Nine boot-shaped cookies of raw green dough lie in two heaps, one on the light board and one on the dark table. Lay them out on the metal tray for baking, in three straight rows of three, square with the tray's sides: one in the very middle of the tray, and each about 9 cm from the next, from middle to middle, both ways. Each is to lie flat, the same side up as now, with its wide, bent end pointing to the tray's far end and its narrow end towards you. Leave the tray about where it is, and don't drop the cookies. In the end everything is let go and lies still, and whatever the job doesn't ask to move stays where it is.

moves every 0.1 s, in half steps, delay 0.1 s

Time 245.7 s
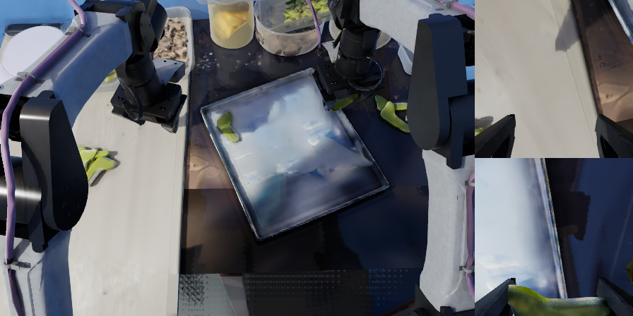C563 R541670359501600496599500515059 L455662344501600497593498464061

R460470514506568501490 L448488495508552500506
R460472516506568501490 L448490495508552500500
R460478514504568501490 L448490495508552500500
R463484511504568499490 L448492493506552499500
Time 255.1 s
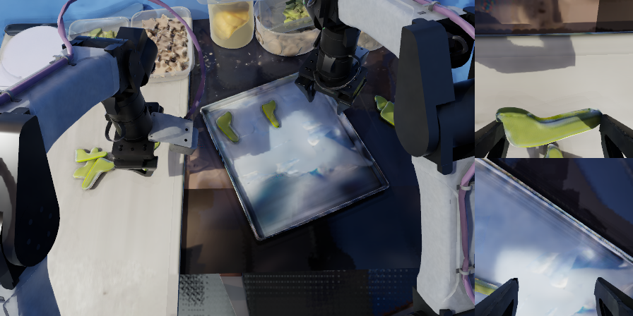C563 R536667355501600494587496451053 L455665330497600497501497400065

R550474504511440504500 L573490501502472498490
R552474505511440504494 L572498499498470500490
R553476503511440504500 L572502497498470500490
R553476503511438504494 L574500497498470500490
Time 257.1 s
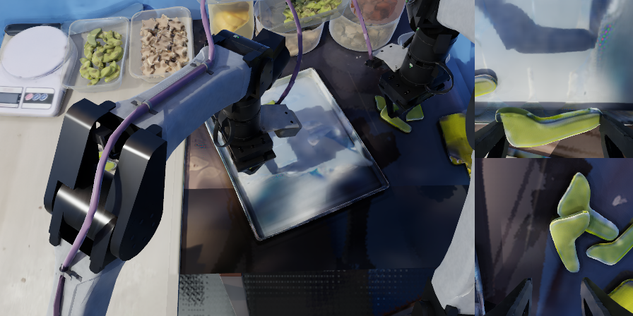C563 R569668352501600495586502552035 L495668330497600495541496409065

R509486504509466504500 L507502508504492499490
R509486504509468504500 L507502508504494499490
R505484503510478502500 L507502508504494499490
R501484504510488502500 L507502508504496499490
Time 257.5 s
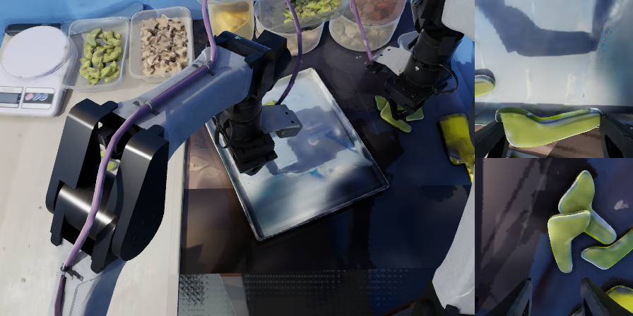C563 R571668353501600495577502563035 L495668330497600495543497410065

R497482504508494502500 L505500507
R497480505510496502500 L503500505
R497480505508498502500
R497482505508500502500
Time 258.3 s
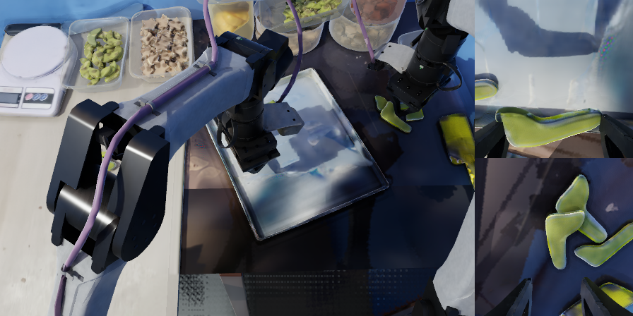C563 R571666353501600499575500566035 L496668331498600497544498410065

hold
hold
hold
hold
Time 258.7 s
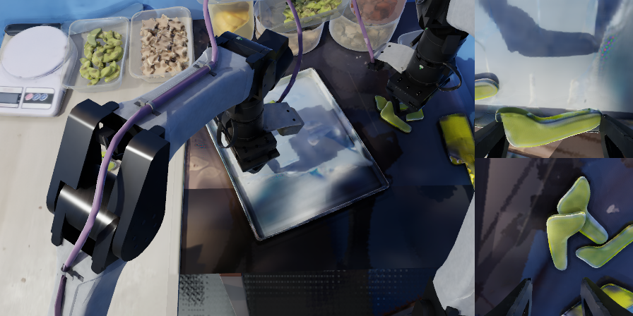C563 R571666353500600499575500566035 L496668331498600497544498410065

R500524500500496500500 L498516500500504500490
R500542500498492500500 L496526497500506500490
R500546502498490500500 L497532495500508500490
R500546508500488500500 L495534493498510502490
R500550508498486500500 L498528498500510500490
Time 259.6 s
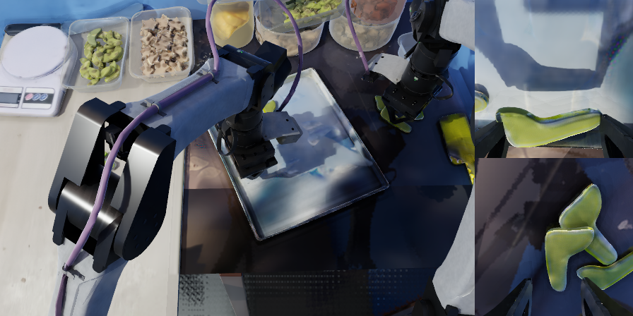C563 R571673354500600501570499571035 L496674330498600497540498408065

R500540498496496499500 L498524498
R499542496494496499500 L497526495
R499542496494496501500 L497524495
R499534496494496501500 L497518495
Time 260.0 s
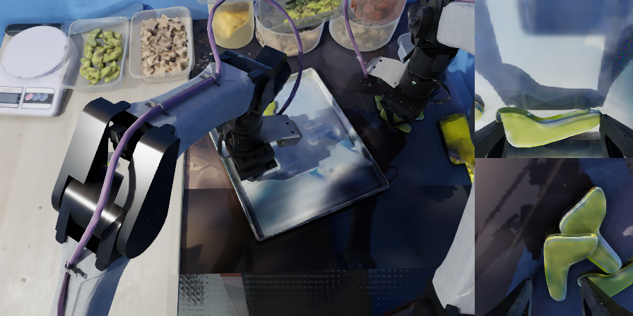C563 R571676355500600501570499572035 L496677331498600497539498408065

R499530496494498499500 L497514495
R499524494 L497510495
R499524494494498499500 L495508493
R499524494494498501500 L495508495
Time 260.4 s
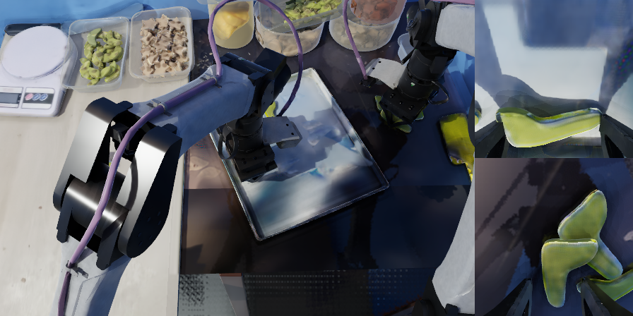C563 R571677355500600502570499572035 L496678331498600498539499408065

R499524494494498501500 L495508493
R499520494 L495506493
R499512496 L495506493
L495506493
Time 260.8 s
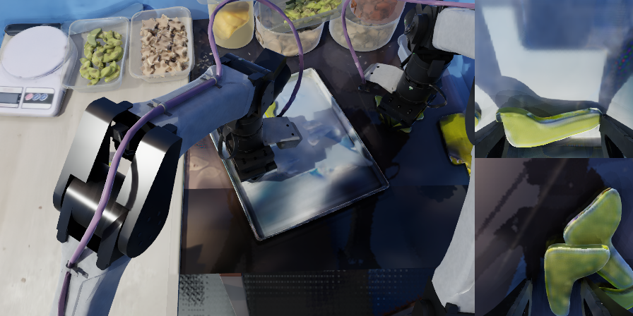C563 R571680354500600499569501572035 L496678331498600498538499408065

L495506493
L495506493
L495506493
R500500500500500500472 L495506493498500502516
R500500500500500500472 L495506493498500502516
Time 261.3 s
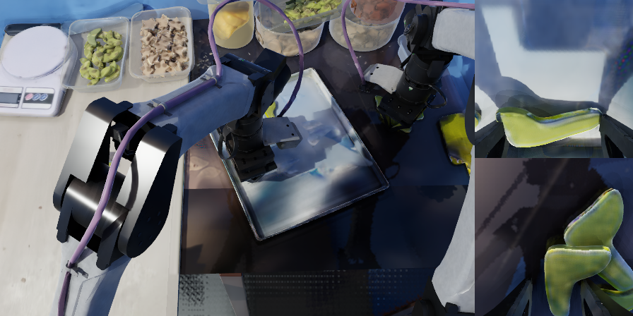C563 R571680354500600499569501572021 L496678331498600498538499408068

R500500500500500500486 L495504495498500502513
R500500500500500500491
R500500500500500500491
R500500500500500500491
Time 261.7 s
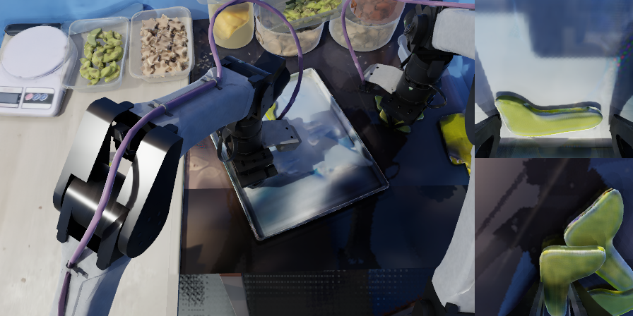C563 R571680354500600499569501572017 L496679330498600497538498407080

R500476500 L500474502
R500452500 L500450502
R491430502500504500490 L487428503500510500500
R481410512502506498490 L474412507502518498500
R469414522506508499490 L452406506502524498495
R455424521506510499490 L434396511505522497495
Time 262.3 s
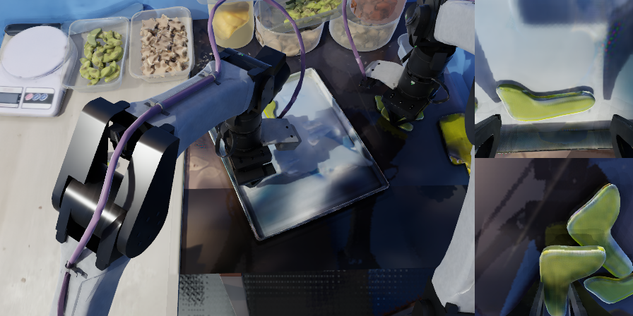C563 R570674355500600497570503572017 L493674329496600493531495405079

R454440517504510499490 L434400515507520495500
R449454518504512499490 L426420511507518495494
R446462522504512499490 L420444504505518497494
R448470524504512499490 L420458500502516498500
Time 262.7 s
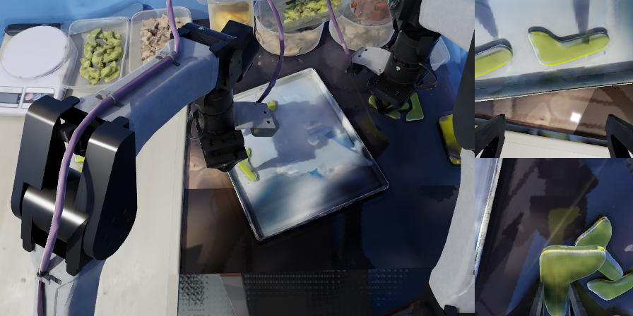C563 R562669357500600498571502571017 L481664331497600495524496403071

R444478523502512498490 L417464507502516498493
R444488523500512500490 L418464512507518497494
R449492520498512500490 L424464511507516497500
R447492520498514500490 L422464512509516496494
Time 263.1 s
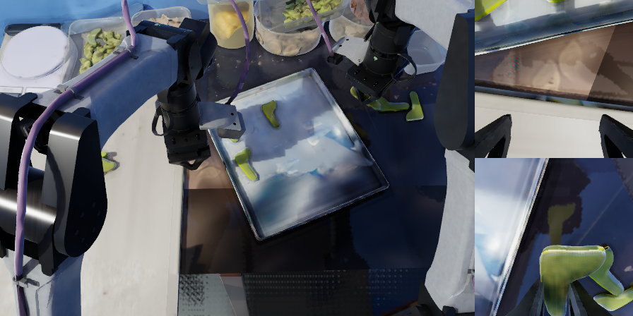C563 R552668361500600499572501569017 L467664331496600492518493402065

R443488521500514500490 L421462518511516496494
R445488519500514500490 L425464515511516496500
R443488519500512500490 L423464517511516496494
R443488521500514500490 L421466516511518498494
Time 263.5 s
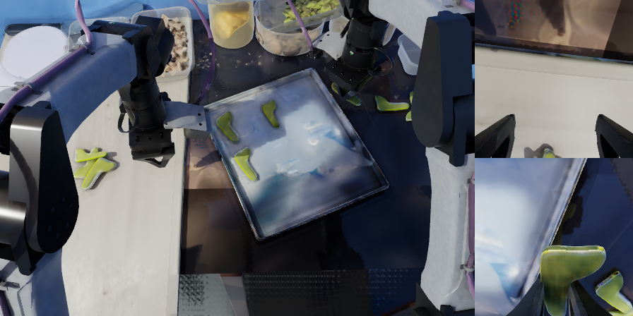C563 R544668364500600499574501567017 L454664333497600493513493401057

R447490520500514500490 L425466517511516498500
R450492516500514500490 L421468516511516498494
R454496513500514500490 L417468515511516498494
R461496512498514500490 L423468515509516498500
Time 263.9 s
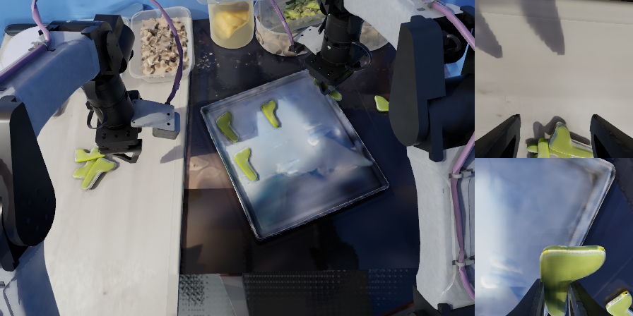C563 R536668367500600499577501564017 L441664334498600493507493400048

R467498512500514500490 L419468514508516500494
R474498509500514500490 L423466517508516500494
R481496504500514500490 L427468518508516500500
R485494505500512500490 L449474512506514499500
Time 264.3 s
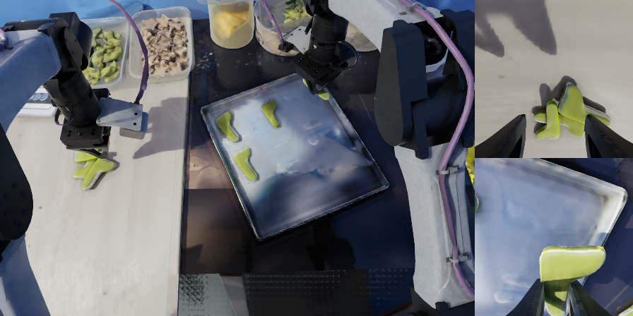C563 R532670368500600498579501561017 L428662336498600496502496400043

R489490506502508500490 L458484506502514500500
R491490504502506500490 L465490503500516500500
R493490505 L464492505500514500500
R493490505 L465494503500512500500
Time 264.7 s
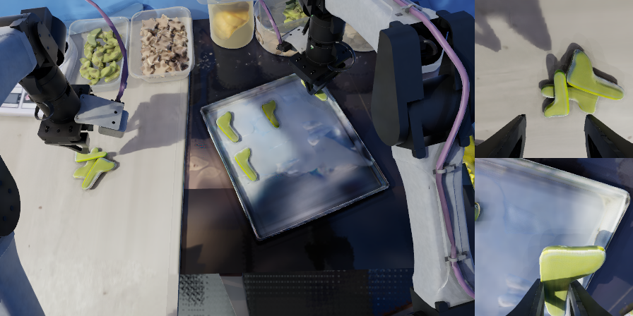C563 R531670368500600498581501559017 L422661337498600498495497400043

R493490505 L467494501500510500500
R493490505 L479492502500508500500
R495494503 L483492505500510500500
L483492505500512500500
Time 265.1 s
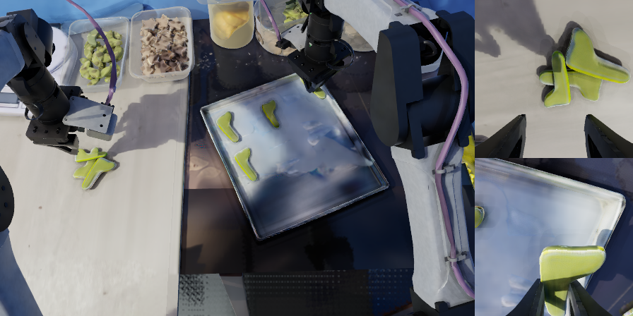C563 R530668369500600499581500558017 L418662337498600498490497401043

L479494504500514500500
L477496501500514500500
L482494500500512500500
L487492501500508500500
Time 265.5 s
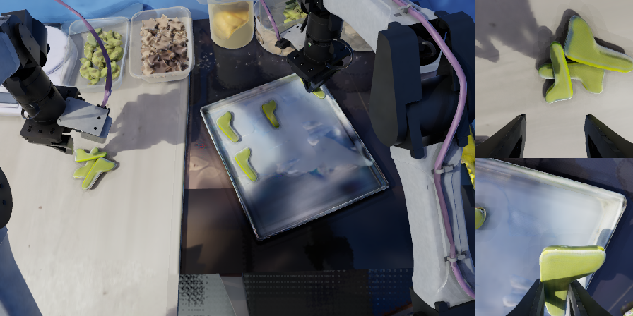C563 R530669369500600499582501558017 L416663337498600497484497401043

L491490504
L493490503
L493490503
L494490501
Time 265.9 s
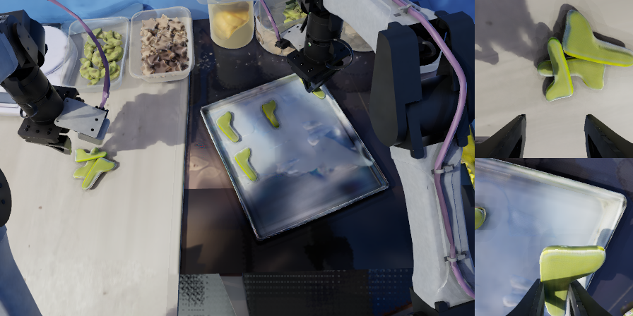C563 R530669369500600499582501558017 L415663338498600498482497402043

L496492501
L496496497
hold
hold
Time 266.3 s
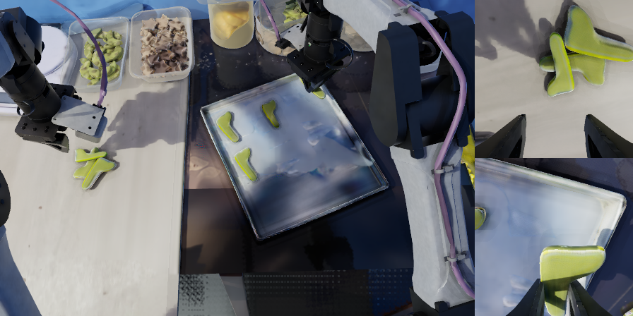C563 R530669369500600499582501558017 L415662338498600498482497402043

hold
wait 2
R502514500 L498520500
R502526498 L498538500
R502530498 L496546497
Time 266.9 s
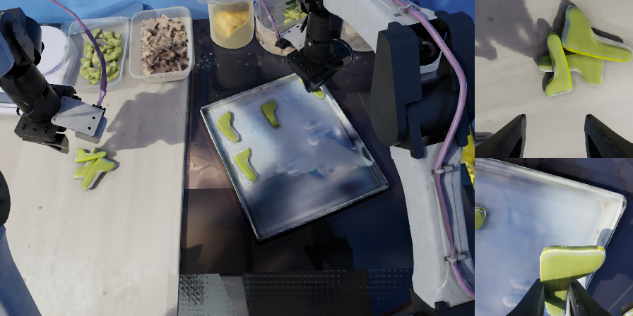C563 R530669369500600499582501558017 L415663337498600498482497402043

R503534496 L496550497500498500500
R504530499 L495544503
R505532497 L495538505
R505532495 L495532505
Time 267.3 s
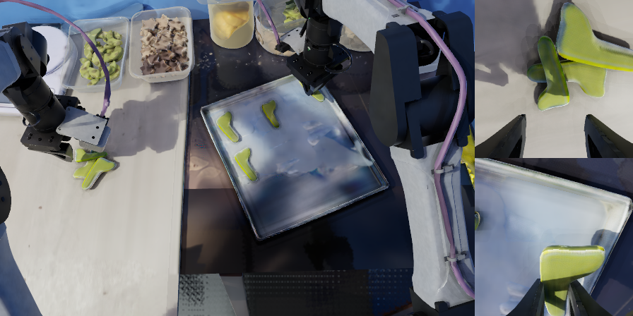C563 R530672369500600500582500558017 L414669336498600496483496402043

R503532495 L497528504
R503532495 L499526504
R503532495 L499528504
R505534495 L500528502
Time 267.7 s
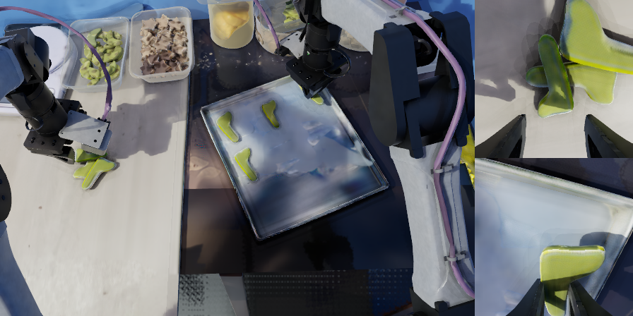C563 R530675369500600500582500558017 L414672337498600497483497402043

R505532495 L500528502
R506528493 L500522500
R504522493 L500516500
R504516493 L500512500
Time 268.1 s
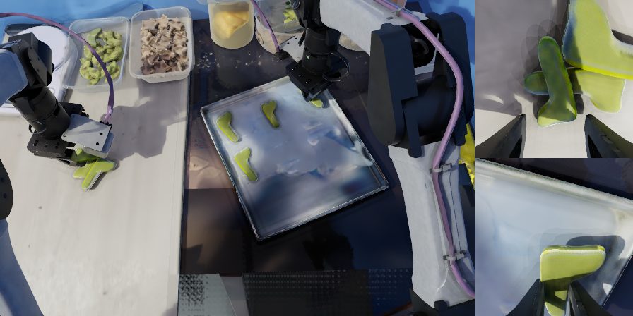C563 R530677369500600499582500558017 L414674337498600497483497401043

R504514493 L500510500
R504514493 L502510498
R506514493 L500508498
R504512493 L500506500
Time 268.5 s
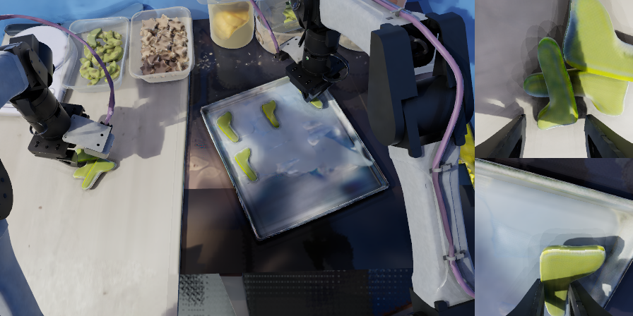C563 R530678369500600499582501558017 L414675337498600497483497401043

R503508495
R500506498
hold
hold
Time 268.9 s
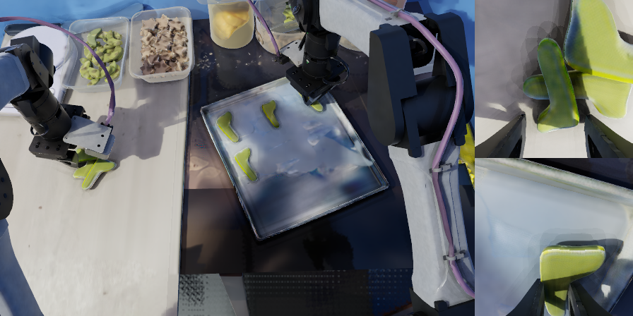C563 R530679368500600499582501558017 L414675337498600498483497401043

hold
hold
hold
R500498500500498500516 L500500498500500500471
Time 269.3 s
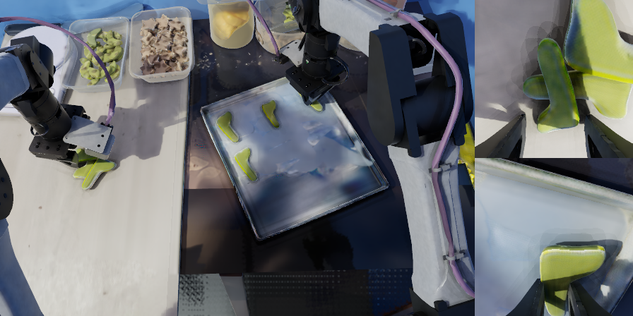C563 R530679369500600499582501558017 L414675337498600498483497401043

R500498500500498500516 L500500498500500500471
R500498500500498500513 L500498498500500500484
L500498498500500500490
L500498498500500500490
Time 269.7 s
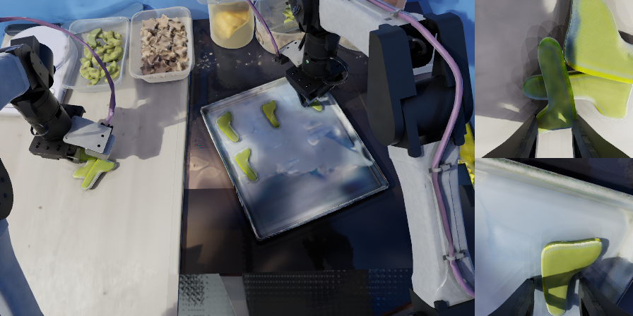C563 R530679369500600499581501559032 L414675337498600498483497401024

L500498498500500500490
R500474500 L500476498
R500450500 L500450498
R506428499500492500500 L515436495500508500490
R512414500502482500500 L527422495502518500490
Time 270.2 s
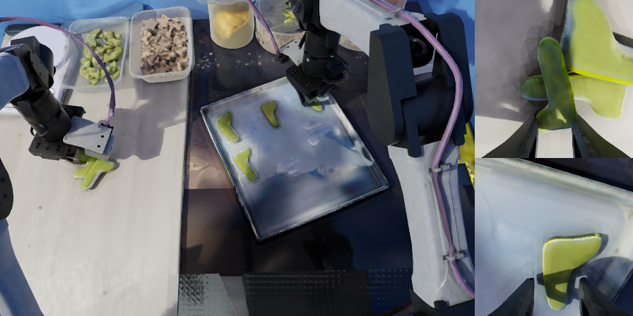C563 R530676369500600498580501559032 L414674336499600495483495402024

R526418495502474500500 L552428494506526501490
R540422492502470500500 L577438494508530502490
R536432495504476501500 L569452494506526501490
R535440499506476501500 L572468488504524499490
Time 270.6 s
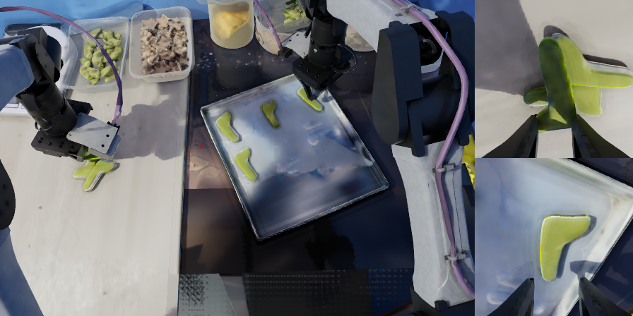C563 R535671368501600496573502569032 L423669334498600496471495405024

R535450497508476502500 L570474488504522499490
R535458497506476501500 L572472486506520499490
R540462494506476501500 L583468493510524500490
R543464499508474502500 L590466498513524499490
